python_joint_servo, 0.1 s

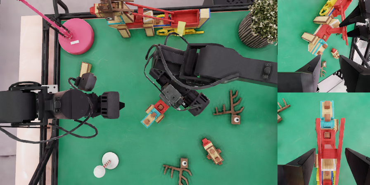R joints -14 110 98 -61 -26 -56, 33 -29 173, -37 35 -86, 69 72 0, 46. L joints 3 73 68 -45 1 -88, 5 116 251, 1 -64 -77, 1 -77 64, 28. Camera 13 -20 822, 5 13 -99, 0 -99 -13
right.servo_j([-0.238, 1.927, 1.711, -1.069, -0.450, -0.978])
right.gripper.move(0.046)
left.servo_j([0.047, 1.278, 1.190, -0.792, 0.014, -1.539])
left.gripper.move(0.028)

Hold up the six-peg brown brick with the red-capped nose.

right.servo_j([-0.233, 1.932, 1.881, -1.251, -0.422, -1.014])
right.gripper.move(0.047)
